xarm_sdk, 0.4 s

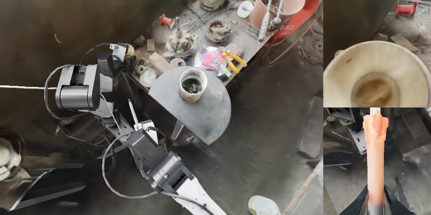R 14 28 185, 2 44 -90, 87 -45 -20, 18. L 270 409 60, 83 35 -43, 38 -93 -2, 79. Camera 9 -56 849, 22 20 -96, 67 -74 0
right.set_servo_cartesian([14.1, 27.7, 185.3, -167.5, -23.4, 57.8])
right.set_gripper_position(154)
left.set_servo_cartesian([270.4, 409.4, 59.7, -176.9, -64.4, 19.3])
left.set_gripper_position(687)

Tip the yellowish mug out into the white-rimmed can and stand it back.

right.set_servo_cartesian([14.1, 27.6, 185.2, -167.5, -23.4, 57.8])
right.set_gripper_position(35)
left.set_servo_cartesian([273.1, 400.5, 45.2, -180.5, -64.9, 19.7])
left.set_gripper_position(596)
